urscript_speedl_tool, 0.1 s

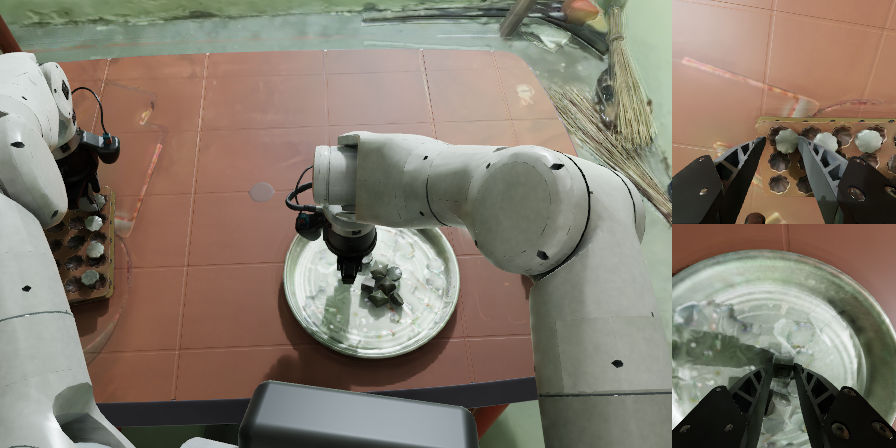R 29 838 429, 0 100 -1, 6 1 100, 24. L -416 802 541, 0 100 0, 19 0 -98, 39. Camera 856, 0 85 52, 100 0 0

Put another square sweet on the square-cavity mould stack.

speedl(in_tool([0.001, 0.010, -0.011, 0.00, 0.00, 0.00]), a=5) # right
rq_move(255) # right
speedl(in_tool([-0.002, -0.002, -0.009, 0.00, 0.00, 0.00]), a=5) # left
rq_move(132) # left
